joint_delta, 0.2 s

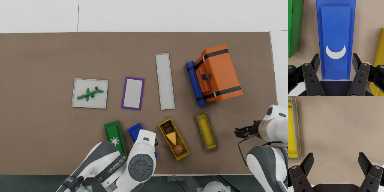R joints -2 -23 -7 -150 -11 128 -22, 395 -475 125, 2 -8 -100, 37 -93 9, 87. L joints 11 -2 -68 -132 -4 131 -80, 303 1 86, -3 0 -100, 48 -88 -1, 64. Camera 450 -11 870, 12 1 -99, -1 -100 -1

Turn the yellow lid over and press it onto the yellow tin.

R525506521480538524543501 L499472503499496495505501
